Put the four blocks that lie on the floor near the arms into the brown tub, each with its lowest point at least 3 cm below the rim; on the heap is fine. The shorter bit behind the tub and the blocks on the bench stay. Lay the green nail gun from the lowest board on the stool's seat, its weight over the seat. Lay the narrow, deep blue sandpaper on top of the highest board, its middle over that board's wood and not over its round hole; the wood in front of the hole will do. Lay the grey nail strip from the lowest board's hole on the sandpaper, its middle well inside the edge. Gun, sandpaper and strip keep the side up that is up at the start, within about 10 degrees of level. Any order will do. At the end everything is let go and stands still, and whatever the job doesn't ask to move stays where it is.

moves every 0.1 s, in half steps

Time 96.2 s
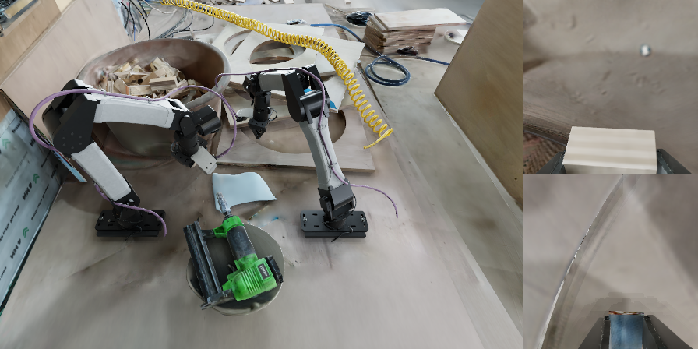C550 R491692459491600501532502595014 L435677411485595529448517416035

R524410524510512507490 L507430466508496500490
R524412524512512508490 L511424464511496497490
R518422525510510507490 L512432473513498495490
R522420526512512508490 L513426471515498492490
R525416529513514509490 L511422467517498494490
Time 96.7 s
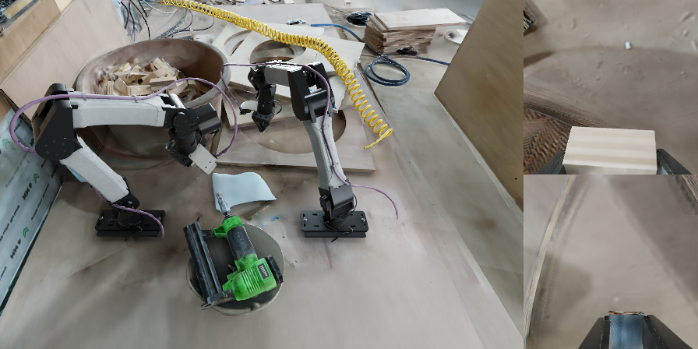C550 R494686461490599503536501593014 L437667404487594532448521417035

R521424525512514508490 L512434475514498497490
R525420526515514508490 L513424474515498492490
R525420529515516508490 L510420474515496492490
R525424526515514508490 L509420476518496492490
R527424527515516508490 L509410478518498489490
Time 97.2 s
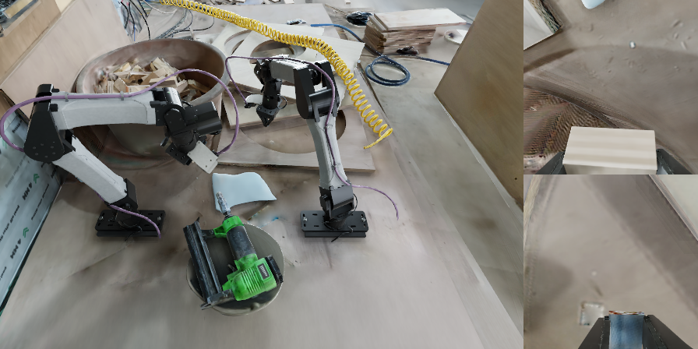C550 R498681463489599505541500591014 L441655398492592539447529420035

R527424527513516509490 L499404486519496491490
R525424529513516509490 L498396487519496491490
R531420531515516508490 L493392499521498489490
R534418531516518509490 L484392512521498492490
R528422526515516508490 L480416516518496495490
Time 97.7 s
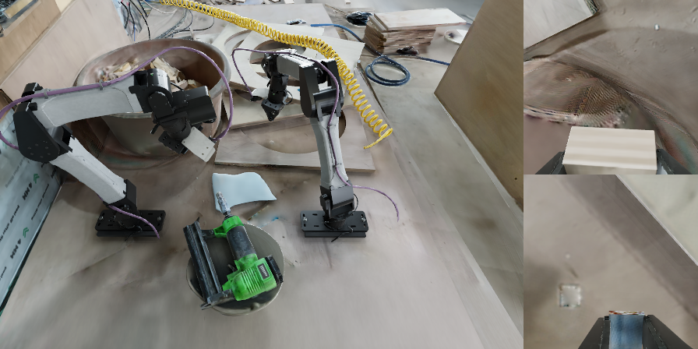C550 R503677467487599508547499588014 L442639396497589546449538423035

R531422528516518509490 L476422529517498496490
R534420531516518509490 L471426541515498495490
R540418534516520509490 L466422558515498495490
R544414535519522509490 L463420567515498495490
R545414533519522509490 L462432571510500498490
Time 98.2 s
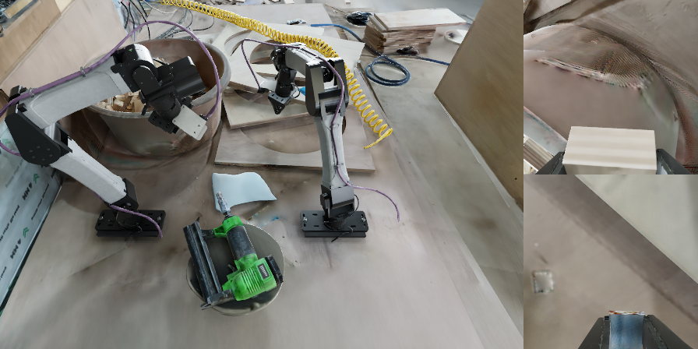C550 R510672471486598512555498584014 L436627405496586551454544423035

R544416532517522508490 L461444573507500501490
R546418536517524508490 L464460572503502503490
R547422535517524508490 L471472574499502501490
R551430533517524508490 L478484577496502502490
R552436532516524506490 L481486580494502500490
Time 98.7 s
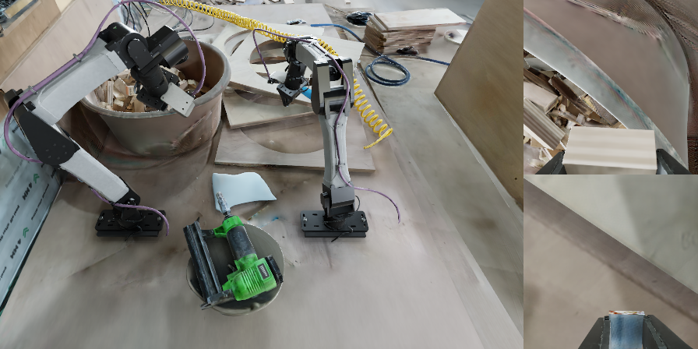C550 R518667476486598517564496576014 L425623420489587547459539418035

R550434535517524505490 L484492580494502500490
R550434537519524506490 L482496581496502499490
R550440537517524505490 L482500581496500499490
R553450537516526504490 L481504583497498500490
R556454540516526504490 L483508584497498500490
